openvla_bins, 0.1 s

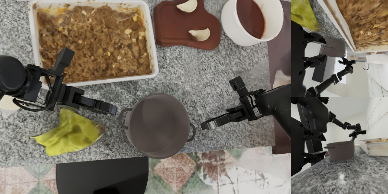R 222 106 839, -92 35 -16, -11 15 98, 45. L -114 43 721, 74 31 59, 63 -4 -77, 45. Camera 852, 31 -10 -95

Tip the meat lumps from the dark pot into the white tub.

128 128 128 128 128 128 109 128 128 128 128 128 128 110
